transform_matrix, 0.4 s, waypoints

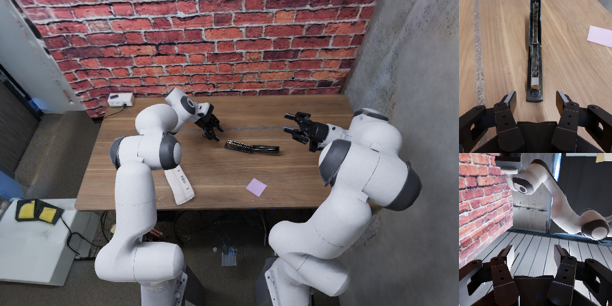R 493 -259 382, 23 95 22, -97 24 -4, 55. L 663 21 98, -19 -65 -74, -96 26 1, 54. Camera -170 -22 1188, 55 0 -84, -3 -100 -1
right matrix: 0.092 -0.969 0.229 0.493 0.205 0.243 0.948 -0.259 -0.975 -0.040 0.221 0.382; gripper: 0.055
left matrix: -0.186 -0.965 -0.185 0.663 -0.712 0.262 -0.651 0.021 0.677 0.011 -0.736 0.098; gripper: 0.054

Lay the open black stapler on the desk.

right matrix: 0.090 -0.969 0.231 0.494 0.210 0.245 0.946 -0.259 -0.974 -0.037 0.226 0.382
left matrix: -0.188 -0.966 -0.180 0.665 -0.702 0.260 -0.663 0.020 0.687 0.002 -0.726 0.098
